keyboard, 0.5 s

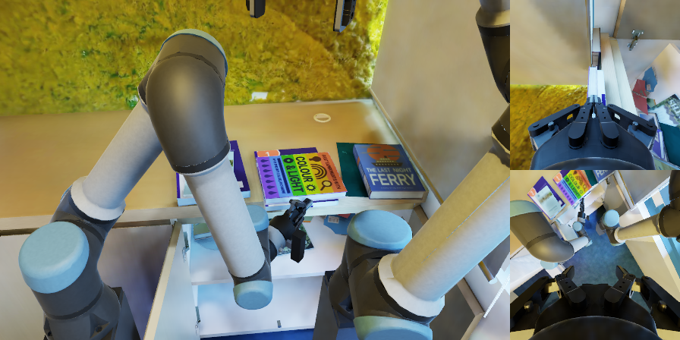R 43 120 410, 0 100 0, 87 0 -49, 85. L 144 750 811, 61 0 79, 0 100 0, 1. Camera 1183, 0 61 79, 100 0 0

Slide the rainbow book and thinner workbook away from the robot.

L> a1 w13 x1
